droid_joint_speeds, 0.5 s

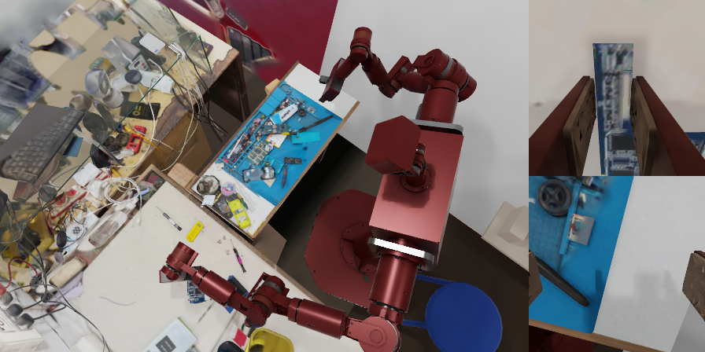R joints 142 -64 -82 -116 31 131 8, 333 -425 111, 24 0 -97, -2 -100 -1, 74. L joints -1 87 -51 -23 -37 86 53, 582 426 13, 0 0 -100, -90 -44 0, 17. Camera 298 379 1438, 10 -28 -96, -94 -35 0

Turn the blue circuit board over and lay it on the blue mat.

[0.00, 0.00, 0.00, 0.00, 0.00, 0.00, 0.00, 0.00, -0.02, -0.02, 0.00, -0.12, 0.00, 0.12, 0.01, 1.00]
